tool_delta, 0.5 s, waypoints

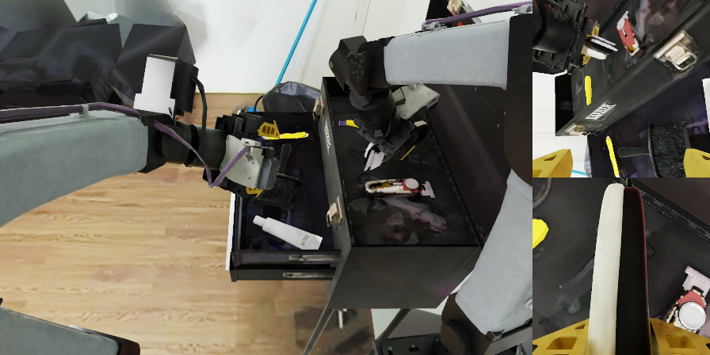R 239 477 464, 48 83 28, 56 -5 -83, 28. L 1 413 367, 81 52 28, -24 71 -66, 65. Camera 563, 0 78 62, 100 0 0

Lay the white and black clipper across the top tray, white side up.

R475488458542482460489 L500500500500500500501
